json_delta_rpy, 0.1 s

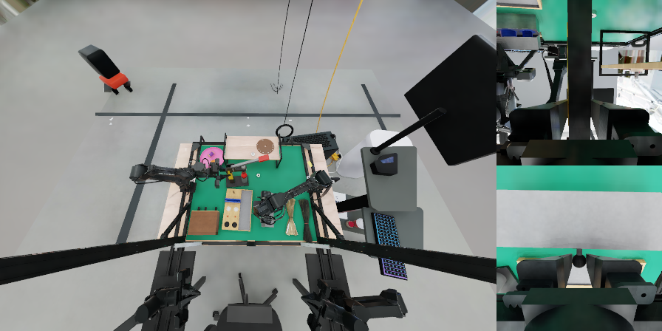R -164 -71 93, 1 23 -97, -100 5 0, 18. L 39 144 190, 9 -98 -19, 100 9 0, 25. Camera -281 18 1024, 41 0 -91, 1 -100 0

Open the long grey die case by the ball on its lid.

{"right": {"position": {"x": -0.8, "y": -11.6, "z": 7.8}, "rotation": {"roll": 1.5, "pitch": -0.1, "yaw": 0.0}, "grip": 0.06}, "left": {"grip": 0.15}}
